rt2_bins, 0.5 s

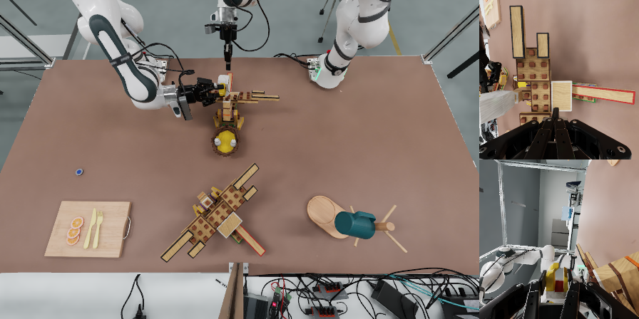R 279 -58 274, -14 99 -2, 13 0 -99, 39. L 95 -38 215, 55 -5 -83, -83 5 -56, 0. Camera 827 28 939, -34 -2 -94, 0 100 -2

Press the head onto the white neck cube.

0 128 128 127 128 128 128 255 128 128 128 128 128 128 255
